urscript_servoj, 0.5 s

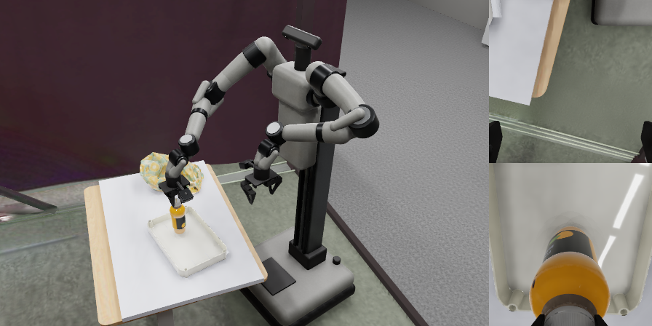R joints -51 13 -60 -71 -24 45 -74, 569 -52 166, -1 0 -100, 100 0 -1, 30. L joints -55 73 -75 -141 -6 59 -57, 346 179 243, -1 0 -100, -100 -1 1, 90. Torso joints 640. Base. Camera 1116 1167 1242, -48 -67 -56, -82 58 0
servoj([-0.8843, 0.2242, -1.0421, -1.2404, -0.4190, 0.7774, -1.2879]) # right
rq_move(170) # right
servoj([-0.9531, 1.2655, -1.3044, -2.4694, -0.0988, 1.0338, -1.0023]) # left
rq_move(1) # left
set_torso([0.640])
set_base([0.000, 0.000, 0.0000])

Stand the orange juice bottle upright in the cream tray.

servoj([-0.8628, 0.2039, -1.0403, -1.2149, -0.4355, 0.7575, -1.2650]) # right
rq_move(255) # right
rq_move(2) # left
set_base([0.000, 0.000, -0.0001])
